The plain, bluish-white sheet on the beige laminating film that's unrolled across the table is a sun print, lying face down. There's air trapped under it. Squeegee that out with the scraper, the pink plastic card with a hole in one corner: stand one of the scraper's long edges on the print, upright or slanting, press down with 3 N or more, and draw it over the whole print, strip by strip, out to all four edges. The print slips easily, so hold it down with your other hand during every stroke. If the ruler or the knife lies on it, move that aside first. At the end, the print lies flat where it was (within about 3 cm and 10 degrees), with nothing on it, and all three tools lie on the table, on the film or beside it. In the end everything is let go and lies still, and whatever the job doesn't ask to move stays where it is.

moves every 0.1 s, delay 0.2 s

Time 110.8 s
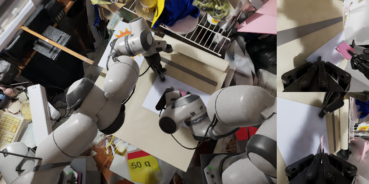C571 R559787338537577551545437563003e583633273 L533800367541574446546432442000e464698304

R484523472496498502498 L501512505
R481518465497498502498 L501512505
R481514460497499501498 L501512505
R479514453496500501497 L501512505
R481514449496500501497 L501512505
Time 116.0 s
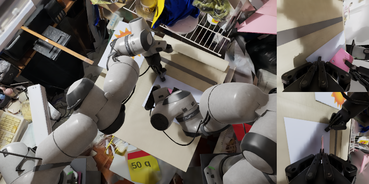C571 R543786342528580554535440572003e580634275 L534800367541574446546432442000e464698304

R489521495 L501512505
R484520488 L501512505
R481519483 L501512505
R477517473 L501512505
R475516465 L501512505
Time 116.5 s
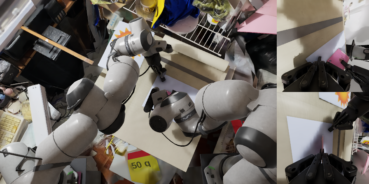C571 R542790340527580553536440572003e577636278 L534800367541574446546432442000e464698304

R475516458 L501512505
R476515454 L501512505
R478515452 L501512505
R480515451 L501512505
R481515451 L501512505
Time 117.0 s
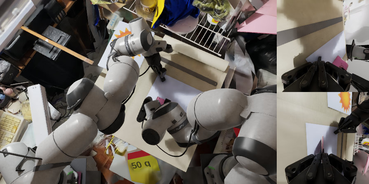C571 R532790327525580555535440572003e574636275 L534800367541574446546432442000e464698304

R481515451499503499497 L501512505
R481515451499503499497 L501512505
R480515451499503499497 L501512505
R481515457499503499497 L501512505
R483515463499503499497 L501512505
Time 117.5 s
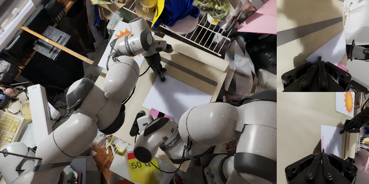C571 R525790312525580555535439572003e571636270 L534800367541574446546432442000e464698304

R488490476500503499497 L501512505
R492467484500503499497 L501512505
R495468492 L501512505
R497471500 L501512505
R502482503503500499498 L501512505
